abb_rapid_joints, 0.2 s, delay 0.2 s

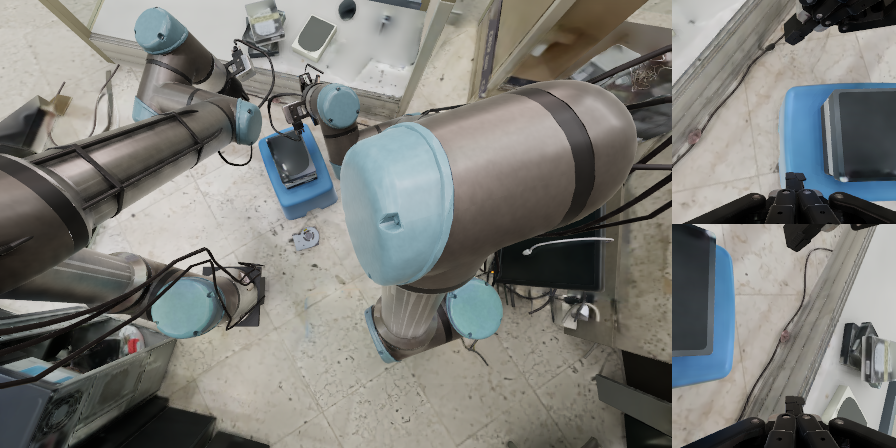R joints 109 -63 123 -190 -84 88, 549 74 148, 58 30 -76, 71 27 65, 0. L joints 74 -79 124 -144 -102 -128, 500 217 148, 9 -24 -97, -93 -36 0, 1. Camera 78 -10 838, 16 0 -99, 0 -100 0
T_ROB_R: MoveAbsJ [108.8,-63.2,123.5,-190.2,-84.4,88.4], vmax, fine, tool0;
T_ROB_R: g_MoveTo 0.1;
T_ROB_L: MoveAbsJ [73.7,-79.5,124.2,-143.9,-101.5,-128.0], vmax, fine, tool0;
T_ROB_L: g_MoveTo 0.8;

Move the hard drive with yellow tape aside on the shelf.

T_ROB_R: MoveAbsJ [107.3,-49.5,97.1,-177.5,-84.8,88.8], vmax, fine, tool0;
T_ROB_R: g_MoveTo 0.4;
T_ROB_L: MoveAbsJ [82.6,-60.5,97.3,-134.6,-105.1,-117.3], vmax, fine, tool0;
T_ROB_L: g_MoveTo 0.0;
